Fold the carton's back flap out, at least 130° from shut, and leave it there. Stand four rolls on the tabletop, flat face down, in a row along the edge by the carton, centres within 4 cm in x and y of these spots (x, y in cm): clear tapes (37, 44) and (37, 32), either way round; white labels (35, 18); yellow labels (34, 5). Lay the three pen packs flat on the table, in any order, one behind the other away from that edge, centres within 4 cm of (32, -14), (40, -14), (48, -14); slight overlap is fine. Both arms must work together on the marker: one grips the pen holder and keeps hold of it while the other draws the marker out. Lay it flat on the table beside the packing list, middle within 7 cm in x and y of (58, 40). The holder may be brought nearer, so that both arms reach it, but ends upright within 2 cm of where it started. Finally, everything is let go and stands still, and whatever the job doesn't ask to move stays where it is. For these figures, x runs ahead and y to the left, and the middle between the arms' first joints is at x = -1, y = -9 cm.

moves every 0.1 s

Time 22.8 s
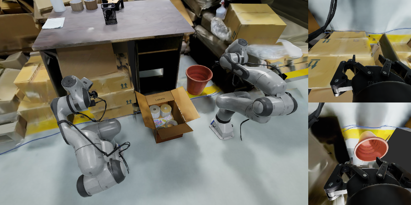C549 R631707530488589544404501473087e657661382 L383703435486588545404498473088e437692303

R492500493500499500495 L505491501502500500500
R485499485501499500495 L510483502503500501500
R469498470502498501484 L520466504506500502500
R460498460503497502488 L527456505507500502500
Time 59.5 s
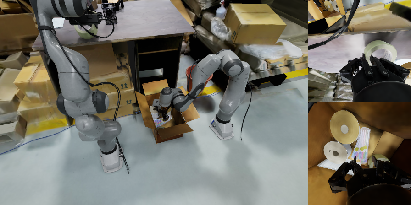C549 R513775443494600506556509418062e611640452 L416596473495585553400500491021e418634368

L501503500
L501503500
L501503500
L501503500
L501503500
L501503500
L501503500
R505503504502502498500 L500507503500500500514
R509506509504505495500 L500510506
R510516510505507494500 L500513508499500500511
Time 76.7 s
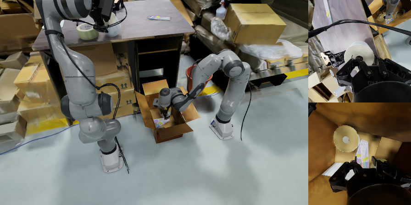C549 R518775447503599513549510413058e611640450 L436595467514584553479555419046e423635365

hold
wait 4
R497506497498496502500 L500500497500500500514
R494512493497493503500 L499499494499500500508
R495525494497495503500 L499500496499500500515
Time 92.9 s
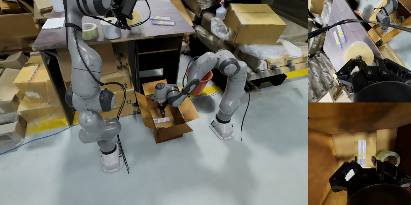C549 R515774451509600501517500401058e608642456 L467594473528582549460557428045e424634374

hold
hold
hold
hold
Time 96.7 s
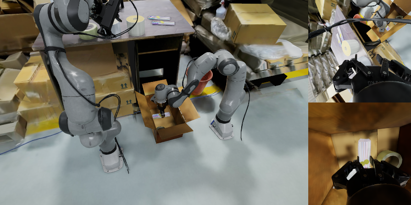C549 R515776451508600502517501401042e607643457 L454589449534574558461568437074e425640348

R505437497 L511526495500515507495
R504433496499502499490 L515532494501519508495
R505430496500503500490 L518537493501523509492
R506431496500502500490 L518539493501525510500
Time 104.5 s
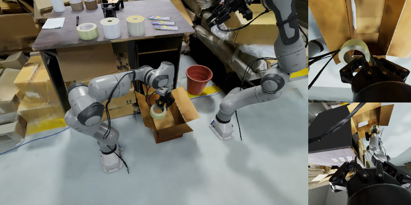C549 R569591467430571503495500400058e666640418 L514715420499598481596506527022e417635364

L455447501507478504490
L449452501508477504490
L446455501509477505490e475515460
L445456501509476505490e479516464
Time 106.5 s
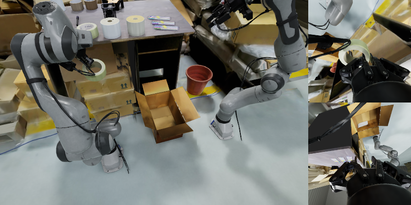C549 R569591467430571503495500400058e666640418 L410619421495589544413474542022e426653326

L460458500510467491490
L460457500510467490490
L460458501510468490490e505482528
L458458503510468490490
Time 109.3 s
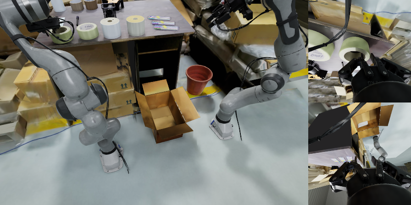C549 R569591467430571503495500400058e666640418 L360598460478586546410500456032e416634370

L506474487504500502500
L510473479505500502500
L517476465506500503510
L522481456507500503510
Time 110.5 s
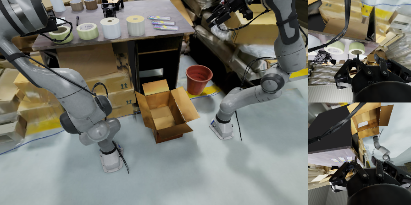C549 R569591467430571503495500400058e666640418 L373580434471573561410500457060e424637355

hold
hold
hold
hold
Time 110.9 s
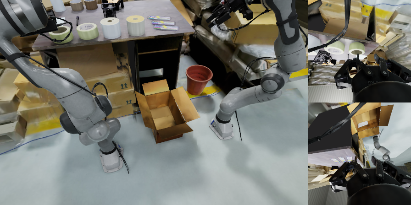C549 R569591467430571503495500400058e666640418 L373580434471573562410500457060e424637355

hold
hold
hold
hold
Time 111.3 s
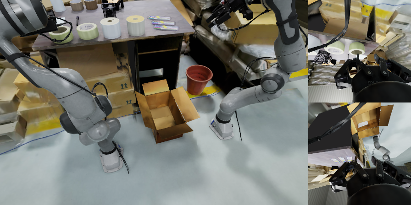C549 R569591467430571503495500400058e666640418 L373580434471573562410500457060e424637355

hold
hold
hold
hold
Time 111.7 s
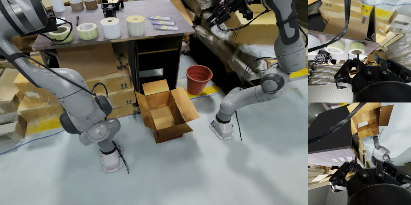C549 R569591467430571503495500400058e666640418 L373580434471573562410500457060e424637355

done
